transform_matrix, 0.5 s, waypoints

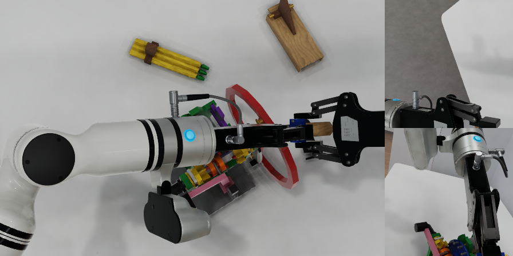R 346 -103 218, 20 87 -45, 95 -5 32, 29. L 343 -86 226, 10 -90 -43, 30 44 -84, 22. Camera 165 64 935, 27 -3 -96, -11 -99 0
right matrix: -0.254 0.947 0.196 0.346 0.489 -0.049 0.871 -0.103 0.835 0.317 -0.451 0.218; gripper: 0.029
left matrix: -0.948 0.303 0.098 0.343 0.049 0.441 -0.896 -0.086 -0.315 -0.845 -0.433 0.226; gripper: 0.022

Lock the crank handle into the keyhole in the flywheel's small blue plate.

right matrix: -0.315 0.925 0.212 0.350 0.512 -0.022 0.859 -0.113 0.799 0.378 -0.467 0.192; gripper: 0.000
left matrix: -0.961 0.173 0.215 0.328 -0.106 0.489 -0.866 -0.023 -0.254 -0.855 -0.451 0.242; gripper: 0.028
